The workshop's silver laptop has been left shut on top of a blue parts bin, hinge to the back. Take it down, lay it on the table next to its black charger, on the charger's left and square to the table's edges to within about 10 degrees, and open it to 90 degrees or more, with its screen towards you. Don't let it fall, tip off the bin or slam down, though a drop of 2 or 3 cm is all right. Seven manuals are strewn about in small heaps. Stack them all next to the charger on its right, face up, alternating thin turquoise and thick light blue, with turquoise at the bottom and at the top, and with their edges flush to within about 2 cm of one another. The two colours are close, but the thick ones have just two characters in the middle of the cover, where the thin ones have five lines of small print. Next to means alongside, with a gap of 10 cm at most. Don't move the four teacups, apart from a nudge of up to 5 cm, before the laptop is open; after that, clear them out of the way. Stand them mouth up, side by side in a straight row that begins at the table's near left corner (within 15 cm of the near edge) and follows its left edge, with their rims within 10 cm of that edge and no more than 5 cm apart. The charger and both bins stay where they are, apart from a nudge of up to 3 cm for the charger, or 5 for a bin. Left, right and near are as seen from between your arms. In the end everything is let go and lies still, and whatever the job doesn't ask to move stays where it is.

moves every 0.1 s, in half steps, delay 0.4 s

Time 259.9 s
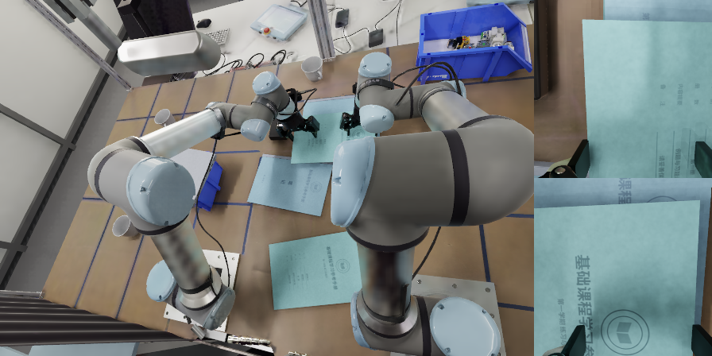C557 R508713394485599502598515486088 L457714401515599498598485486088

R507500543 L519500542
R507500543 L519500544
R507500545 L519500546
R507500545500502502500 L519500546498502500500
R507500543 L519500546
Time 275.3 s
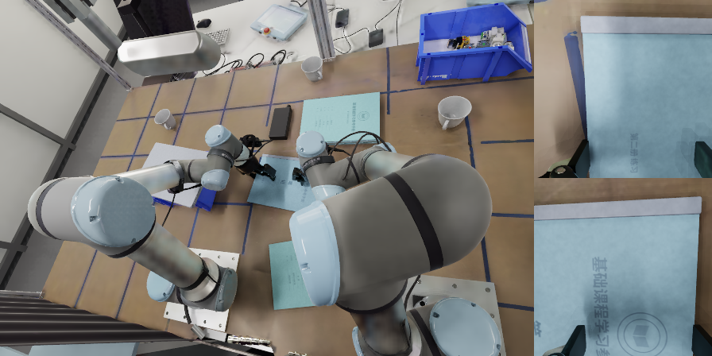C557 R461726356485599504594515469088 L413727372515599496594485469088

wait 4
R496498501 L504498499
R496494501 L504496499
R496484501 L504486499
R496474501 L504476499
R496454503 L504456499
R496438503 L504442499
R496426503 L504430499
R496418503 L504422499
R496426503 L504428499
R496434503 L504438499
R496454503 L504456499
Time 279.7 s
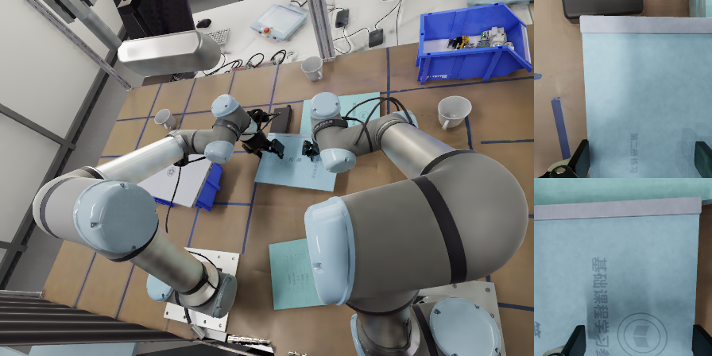C557 R475711372485599504595515472088 L426712386514599496595485473088

R528498538 L537502531
R528498538 L537502531
R528498538 L537502531500498498500
R528500538500496502500 L537502531
R528500536 L537500529498498498500
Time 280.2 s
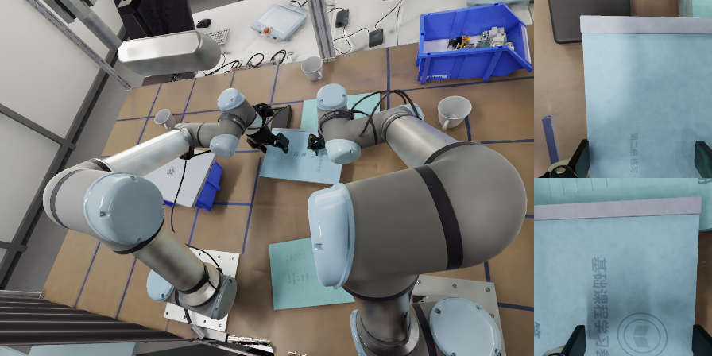C557 R479711377485599504595515473088 L431712390514599496595485474088

R528500536 L537500529
R528500536 L537500529498496498500
R528498538500496500500 L537500531
R528498538 L537500531
R528498538 L539500530
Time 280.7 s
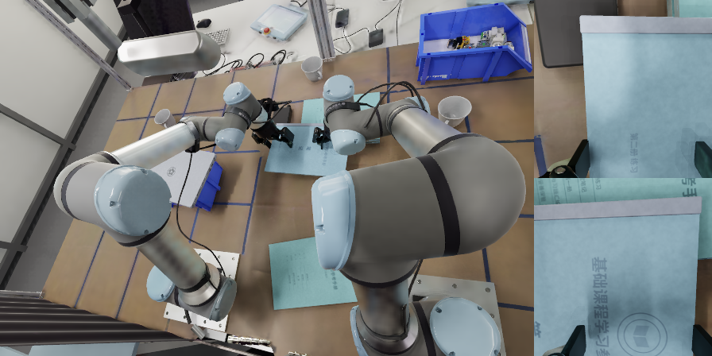C557 R484711383485599503596515475088 L435712395515599497596485475088

R530500538 L539502530500498498500
R530500538500496502500 L539502530
R528500536 L537502529
R528500536 L537500529500498500500
R528500536 L537500529
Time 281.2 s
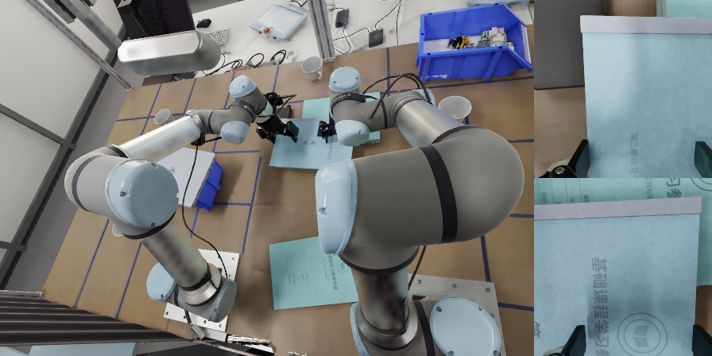C557 R489711388486599503596515476088 L440712400515599496596485477088

R528498536500496502500 L537500531
R528498538 L539500530500498500500
R528498538 L539502530
R528500538 L539502530500496498500
R528500538500496502500 L539502530
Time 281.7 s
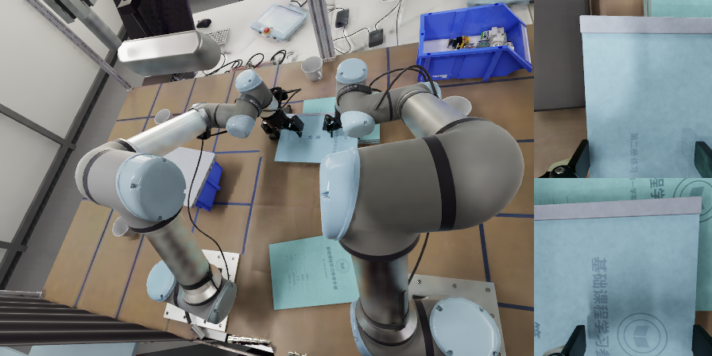C557 R494712393485599503596515477088 L444712405515599497596485478088

R526500536 L537502529
R526500536 L537500529
R528500536 L537500529
R528500536500496502500 L539500530500498498500
R528500536 L539500530
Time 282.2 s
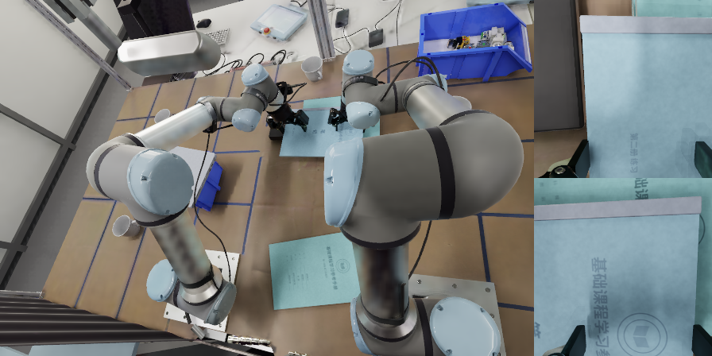C557 R499712399485599503597515479088 L449712410515599497597485479088

R528500536 L539500530
R528500536 L539500530500498500500
R528500538500496502500 L539502530498498500500
R526500534 L537502529
R526500534 L537502527498498500500
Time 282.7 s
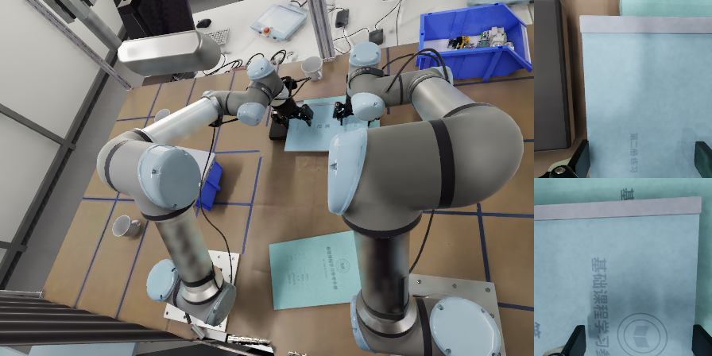C557 R504712404485599502597515480088 L454712414515599497597485480088

R523502531 L534504525
R521502529 L532504523500498498500
R518502527 L530504522
R516502526500498502500 L527504520
R516502524 L527504518
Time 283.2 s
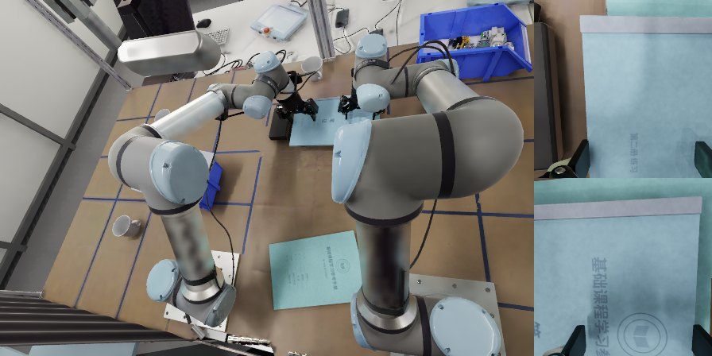C557 R508712410485599502597515481088 L458712419515599497597485482088

R513502520 L525504514
R513502518 L524502512500498498500
R511502517500498502500 L522502511
R508506513 L520506509
R506508509 L517508505
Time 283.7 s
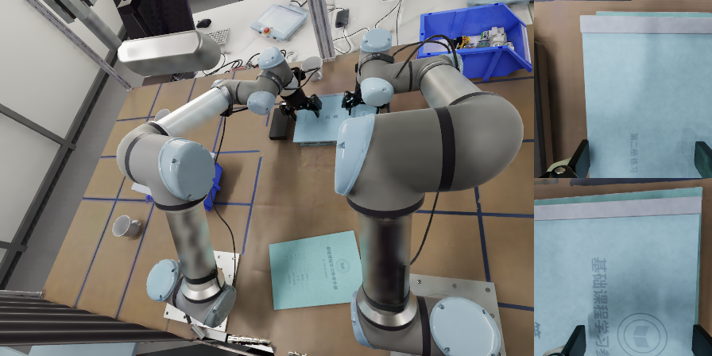C557 R512712414485599502597515482088 L462713423515599497597485483088

R503510508 L515510504
R501510506 L513510504
R501510506 L513510504
R499510506 L510510502
R499508504 L510510502
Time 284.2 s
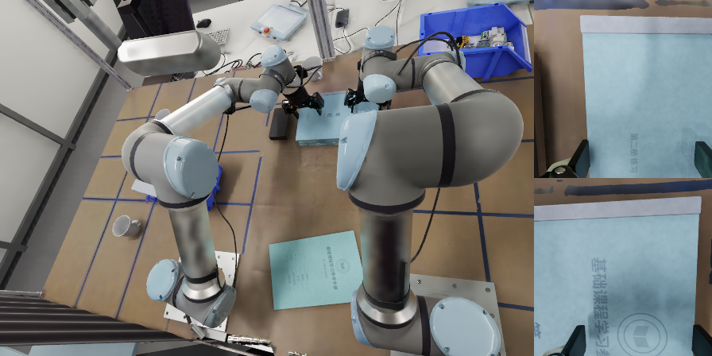C557 R514713416485599502597515483088 L464713425515599498597485484088

R496508503 L510510500
R496508503 L510508500
R496508503 L508508499
R496508501 L508508499
R496508501 L508508499
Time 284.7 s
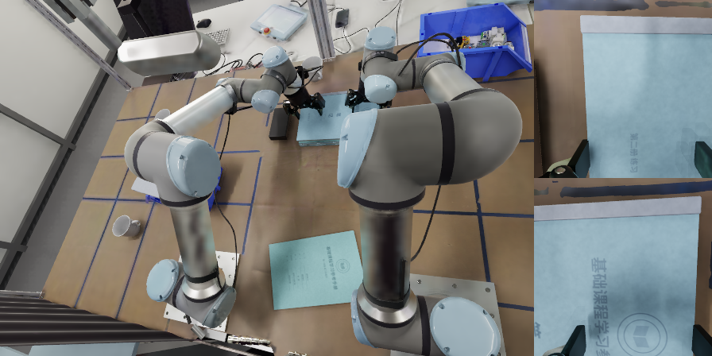C557 R514714417485599502597515483088 L464715425515599498597485484088

R496508501 L508510497
R496510499 L508510497
R496510499 L508510497
R496510499 L508510497
R496510499 L508510497
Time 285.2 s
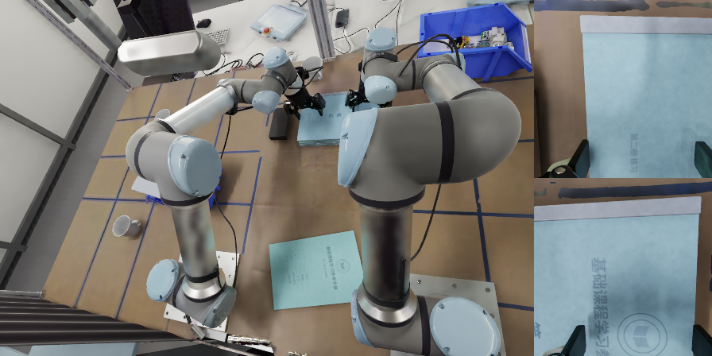C557 R515715417485599502597515483088 L464716426515599498597485484088

R496508499 L508508497
R496506499 L508506497
R496504499 L507506495
R495504497 L507504495
R495502497 L507504495
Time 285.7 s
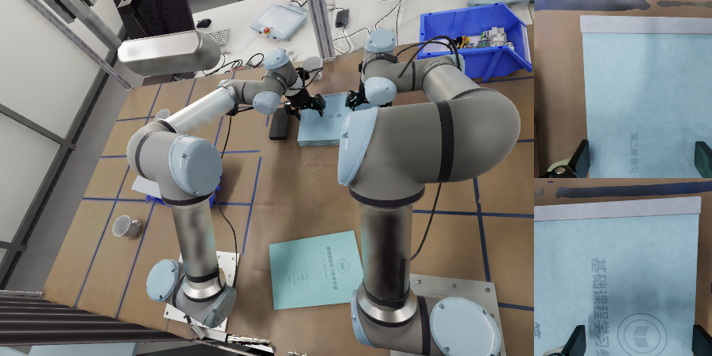C557 R515717417485599502597515483088 L464717426515599498597485484088

R496502499 L507502495
R496502499 L508502497
R496502499 L508502497
R496502499 L508502497
R498502498 L504502497
R500502498 L502502498
R506502497 L496502499
R512502496 L492502499
R515500496 L486500502
R519496495 L481496505
R519474495 L481472505
R515452496 L485452504
R510432496 L490434502
R506418499 L494420501
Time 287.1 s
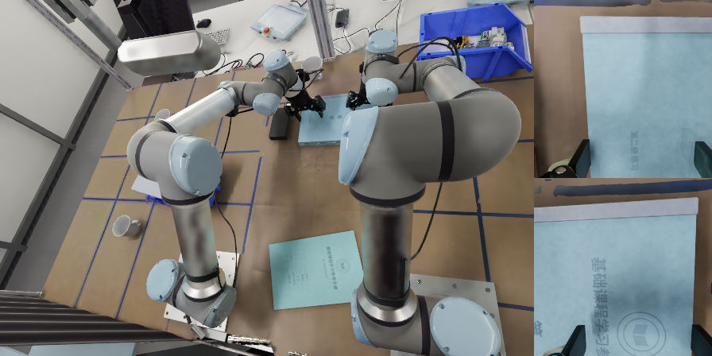C557 R515717417484599502597516483088 L464718425516599497597484483087

R504434499 L496434503
R504452499 L496452503
R504472499 L496472503
R504484499 L498484502
R504490499 L499492504
